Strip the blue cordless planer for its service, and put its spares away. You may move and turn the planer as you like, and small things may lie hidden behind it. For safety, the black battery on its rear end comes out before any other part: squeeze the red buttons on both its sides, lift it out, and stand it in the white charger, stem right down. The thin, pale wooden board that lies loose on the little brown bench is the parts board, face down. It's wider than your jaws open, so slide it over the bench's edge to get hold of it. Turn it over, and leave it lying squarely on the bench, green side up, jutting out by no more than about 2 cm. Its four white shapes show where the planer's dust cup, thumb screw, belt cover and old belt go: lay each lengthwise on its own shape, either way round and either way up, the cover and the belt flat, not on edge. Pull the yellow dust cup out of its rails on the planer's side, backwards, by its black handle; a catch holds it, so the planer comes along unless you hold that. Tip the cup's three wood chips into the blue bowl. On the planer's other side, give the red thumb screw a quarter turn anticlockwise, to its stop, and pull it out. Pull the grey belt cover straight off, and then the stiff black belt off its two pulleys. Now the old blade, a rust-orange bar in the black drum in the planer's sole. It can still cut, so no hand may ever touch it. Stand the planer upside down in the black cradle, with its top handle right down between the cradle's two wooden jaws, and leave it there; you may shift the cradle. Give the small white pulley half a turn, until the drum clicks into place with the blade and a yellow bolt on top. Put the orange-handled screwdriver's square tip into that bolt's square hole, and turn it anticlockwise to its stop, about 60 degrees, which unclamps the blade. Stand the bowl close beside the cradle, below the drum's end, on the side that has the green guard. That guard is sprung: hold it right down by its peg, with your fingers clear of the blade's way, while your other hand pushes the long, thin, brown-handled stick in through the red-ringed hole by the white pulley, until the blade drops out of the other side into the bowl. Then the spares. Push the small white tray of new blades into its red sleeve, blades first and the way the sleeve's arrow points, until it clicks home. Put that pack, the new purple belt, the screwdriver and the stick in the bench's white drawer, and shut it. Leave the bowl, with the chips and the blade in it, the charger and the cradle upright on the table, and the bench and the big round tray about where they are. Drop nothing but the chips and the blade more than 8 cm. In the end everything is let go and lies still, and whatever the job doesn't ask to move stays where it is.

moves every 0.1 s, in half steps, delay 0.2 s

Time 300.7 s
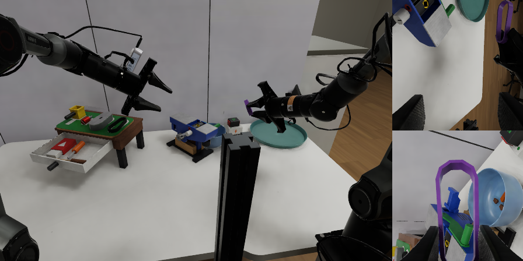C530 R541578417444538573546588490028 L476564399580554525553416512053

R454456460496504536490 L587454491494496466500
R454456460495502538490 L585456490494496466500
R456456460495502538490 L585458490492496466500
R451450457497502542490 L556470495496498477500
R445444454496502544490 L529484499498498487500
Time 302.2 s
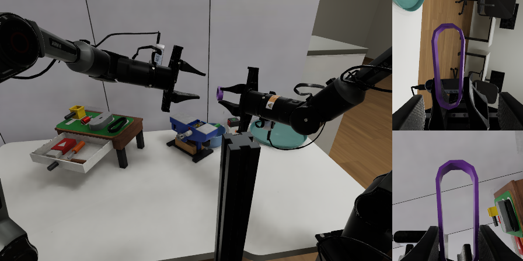C530 R515558396432507573486597478028 L501553397592529528524405520053

R492480486502500514490
R492480486502500513490
R492480486502500513490
R494484489500500510490
R499486494503500509490
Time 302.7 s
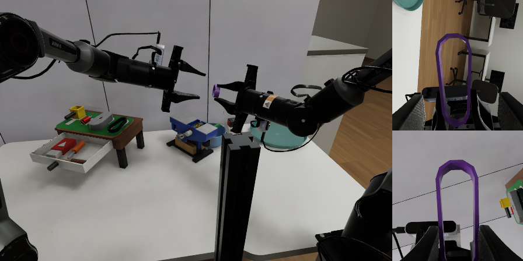C530 R512556394432503573479595476028 L501553397592528527524405520053

R501488496503500507490
R503488496503498505490
R503492496
R503492496
R501494496
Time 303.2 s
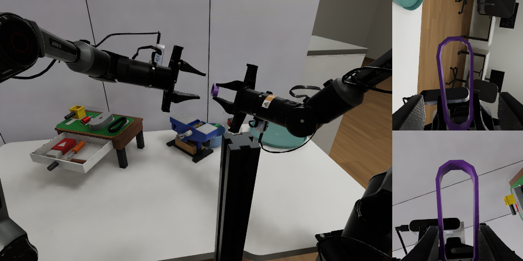C530 R512555393432501573476594476028 L501553397592528527524405520053

R502494498
hold
hold
hold
hold
